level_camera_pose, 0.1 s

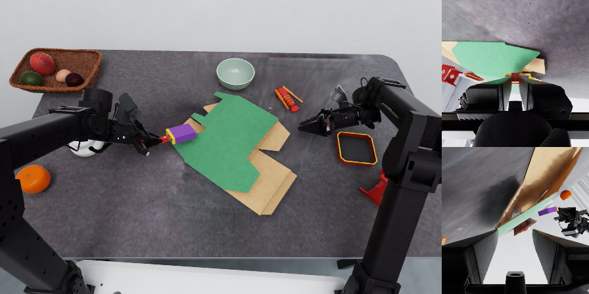R 260 624 461, -87 48 8, -38 -56 -74, 46. L -161 620 403, 69 67 27, -56 26 79, 12. Camera 717, 2 85 53, 100 -3 0
R565656365413548508462444426046 L460655351569567527444526579012

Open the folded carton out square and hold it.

R562664370414549516454441433046 L445660367538566565412503548000
